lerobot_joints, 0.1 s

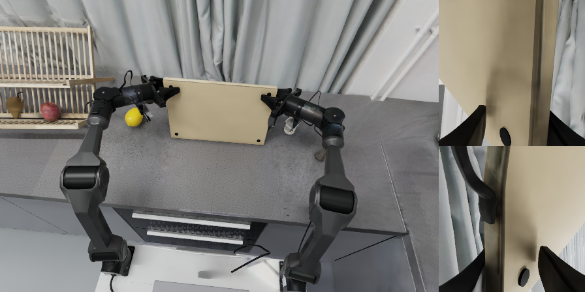R joints -8 108 -97 83 63 94, 497 -161 240, 56 81 -18, -80 58 11, 43. L joints 7 107 -99 -81 62 -98, 495 159 244, 56 -80 -20, 80 59 -11, 42. Camera -126 -37 883, 53 3 -85, 9 -100 2
{"right_j1.pos": -8.2, "right_j2.pos": 108.0, "right_j3.pos": -97.1, "right_j4.pos": 83.1, "right_j5.pos": 62.6, "right_j6.pos": 94.1, "right_grip.pos": 43, "left_j1.pos": 7.4, "left_j2.pos": 107.1, "left_j3.pos": -98.6, "left_j4.pos": -81.2, "left_j5.pos": 62.1, "left_j6.pos": -97.9, "left_grip.pos": 42}

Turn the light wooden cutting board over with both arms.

{"right_j1.pos": -7.2, "right_j2.pos": 112.1, "right_j3.pos": -105.9, "right_j4.pos": 82.3, "right_j5.pos": 61.3, "right_j6.pos": 103.8, "right_grip.pos": 36, "left_j1.pos": 6.4, "left_j2.pos": 111.6, "left_j3.pos": -107.5, "left_j4.pos": -79.9, "left_j5.pos": 61.3, "left_j6.pos": -106.7, "left_grip.pos": 36}
